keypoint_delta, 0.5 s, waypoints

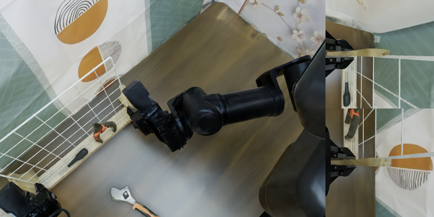R -84 840 281, -47 72 51, 74 0 67, 14. L -343 836 42, -47 71 52, 74 0 67, 14. Camera 944, 0 95 32, 100 0 0

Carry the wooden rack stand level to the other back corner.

R498509502509498513488498493 L499511500488498491509499510
